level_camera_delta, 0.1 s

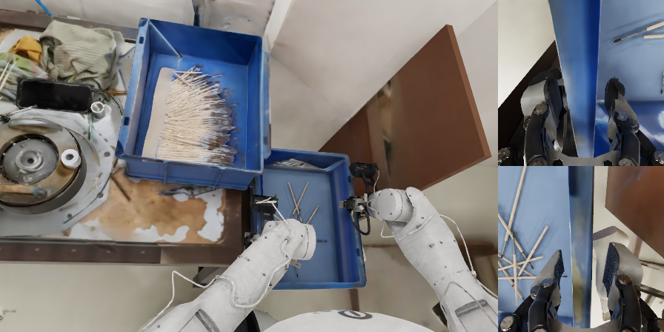R 551 960 318, -5 95 30, 100 5 2, 47. L 258 965 184, -2 99 14, 100 2 -4, 46. Camera 850, 22 89 39, 97 -24 0

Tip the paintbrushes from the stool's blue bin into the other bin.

R500503500500500500499 L500503501499499499499
